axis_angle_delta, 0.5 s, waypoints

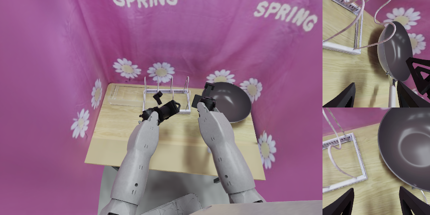R 556 -338 225, 54 -37 -76, -62 -78 -6, 58. L 571 -185 228, 36 -75 -55, -20 -64 74, 53. Base. Head -20 58. Camera 177 36 946, 50 -18 -85, -34 -94 0

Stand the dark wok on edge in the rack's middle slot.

right position: -12.2 -2.8 -6.6; rotation: 0.23 0.77 -0.60 10.3; gripper: 6.0
left position: -17.3 -4.8 -7.0; rotation: -0.80 0.59 -0.12 33.4; gripper: 5.4
base: 0.0 0.0 0.0
